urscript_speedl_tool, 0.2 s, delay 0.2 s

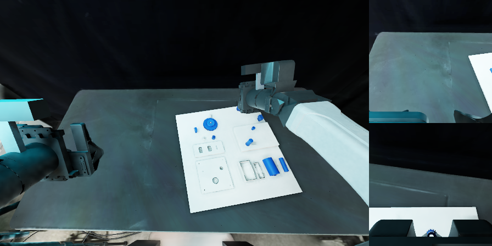R 206 444 332, -10 69 72, 99 -1 15, 12. L -243 319 109, -1 67 75, 100 1 1, 74. Camera 552, -2 86 51, 100 2 0

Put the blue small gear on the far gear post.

speedl(in_tool([0.008, -0.115, 0.058, 0.03, -0.06, 0.00]), a=5) # right
rq_move(255) # right
speedl(in_tool([0.000, 0.000, 0.000, 0.00, 0.00, 0.00]), a=5) # left
rq_move(0) # left
